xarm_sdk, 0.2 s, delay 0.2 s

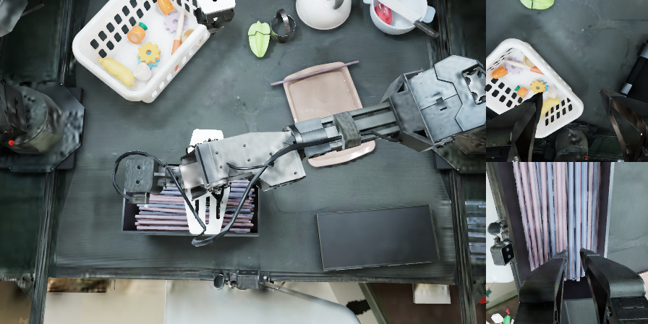R -161 69 183, 1 15 -99, 100 -1 1, 12. L 116 65 280, 1 0 -100, -96 -27 -1, 62. Camera -250 -8 838, 21 3 -98, 1 -100 -3
right.set_servo_cartesian([-161.3, 68.8, 183.2, 179.6, -8.9, 89.2])
right.set_gripper_position(166)
left.set_servo_cartesian([115.6, 64.5, 280.2, -179.6, 0.0, -74.5])
left.set_gripper_position(846)

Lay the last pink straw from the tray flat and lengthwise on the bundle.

right.set_servo_cartesian([-162.1, 69.0, 188.3, 179.8, -9.6, 89.4])
right.set_gripper_position(168)
left.set_servo_cartesian([115.7, 64.5, 280.2, -179.5, 0.1, -74.5])
left.set_gripper_position(844)
